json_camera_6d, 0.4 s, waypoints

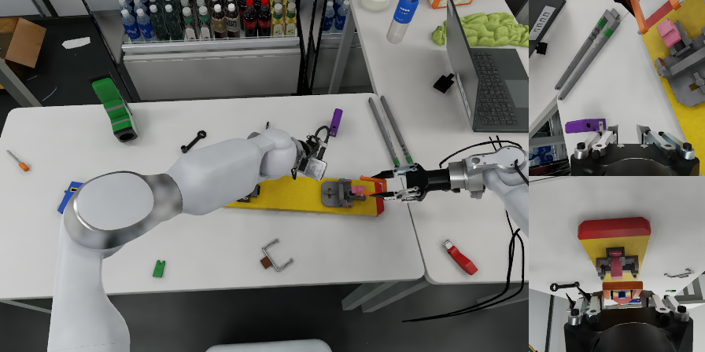R 277 27 895, -88 12 45, -13 87 -47, 48. L 160 -63 973, 47 -8 88, -32 92 25, 26. Camera 896, 0 -47 -88
{"right": {"position": [0.277, 0.027, 0.895], "rotation": [0.451, 0.476, 0.755, -0.127, 0.872, -0.474], "gripper": 0.048}, "left": {"position": [0.160, -0.063, 0.973], "rotation": [0.827, 0.393, -0.401, -0.315, 0.916, 0.248], "gripper": 0.026}}

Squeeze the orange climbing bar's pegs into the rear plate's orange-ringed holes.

{"right": {"position": [0.262, 0.024, 0.906], "rotation": [0.447, 0.449, 0.773, -0.068, 0.879, -0.471], "gripper": 0.034}, "left": {"position": [0.160, -0.063, 0.973], "rotation": [0.827, 0.393, -0.402, -0.315, 0.916, 0.247], "gripper": 0.025}}
